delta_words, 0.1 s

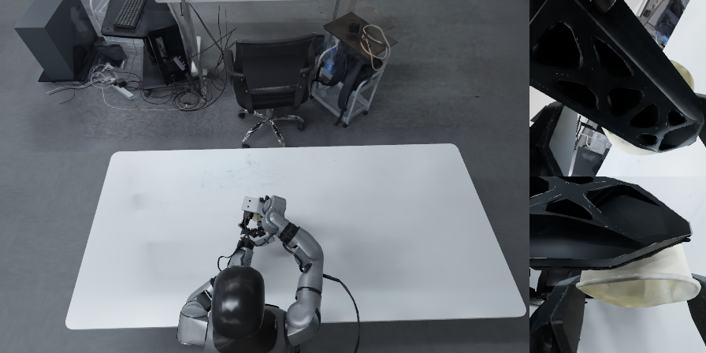R -16 1034 486, -25 93 28, 25 -22 94, 67. L -31 1030 486, 31 -5 95, 49 87 -11, 78. Camera 1196, -1 85 53, 100 1 0

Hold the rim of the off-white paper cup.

R tipaway 0 close 3 L right 2 up 1 away 1 tipaway 0 close 6
